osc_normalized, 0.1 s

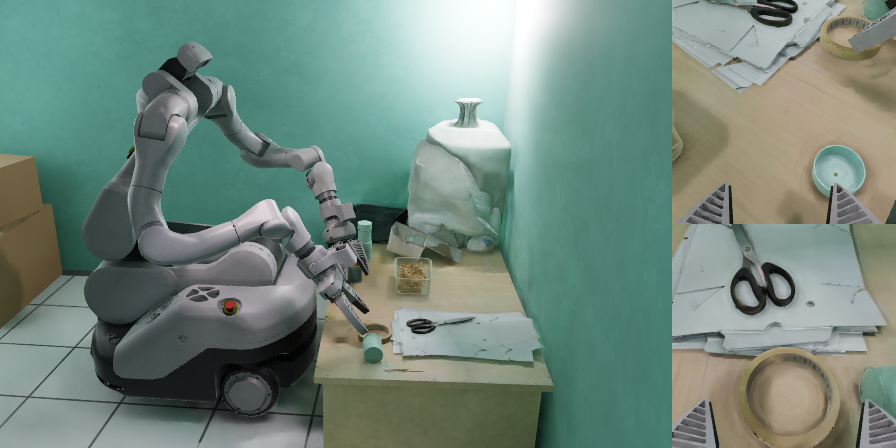R 507 -224 51, 62 1 -79, 1 -100 0, 104. L 466 41 64, 39 -51 -77, -80 -60 0, 69. Camera 584 -1770 887, -9 93 -34, 100 10 0

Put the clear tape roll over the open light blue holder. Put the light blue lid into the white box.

[0.020, -0.001, -0.023, 0.000, 0.000, 0.000, -0.75, -0.060, -0.052, -0.002, -0.003, -0.004, 0.001, -0.18]
